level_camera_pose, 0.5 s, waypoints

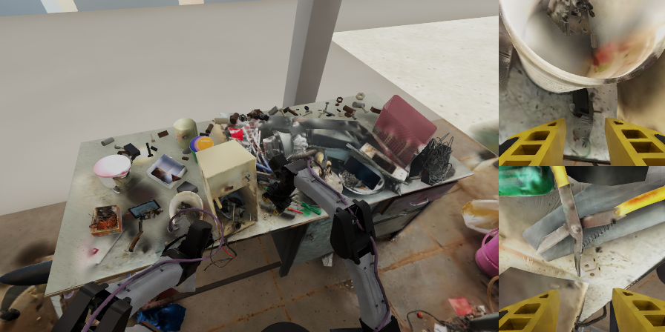R 103 788 500, -28 96 3, 65 22 -73, 43. L -165 792 380, -9 69 72, 76 -42 50, 32. Camera 856, 2 74 67, 100 -2 0
R526697375472596503565522427043 L459698345491569572576458550032

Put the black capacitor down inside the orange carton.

R525700373472596500565519427042 L458699346487568573576460551030
